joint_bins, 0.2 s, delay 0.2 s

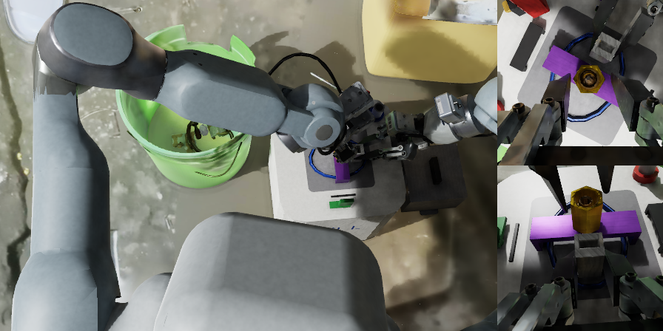R joints 19 47 -94 66 56 25 -59, 455 -138 272, -19 74 -65, 97 24 -1, 22. L joints -33 -76 89 -98 -130 31 -35, 445 -102 312, 23 -26 -94, -74 -67 1, 36. Camera -5 9 1450, 32 5 -95, 16 -99 0

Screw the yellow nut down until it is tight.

128 128 128 128 128 128 128 0 134 123 125 129 113 108 108 92
